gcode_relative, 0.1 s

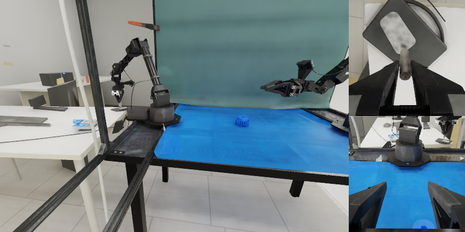R -2 -25 203, -1 100 1, 100 1 1, 50. L 259 852 47, 1 1 -100, -98 -20 -1, 12. Camera -772 271 318, 93 16 -33, 16 -99 0

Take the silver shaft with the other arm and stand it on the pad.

T1 G91 G1 X0.0 Y0.0 Z0.0 A0.0 B0.0 C0.0 S49.9
T2 G91 G1 X-0.2 Y-0.2 Z-2.0 A0.1 B0.1 C0.0 S0.0
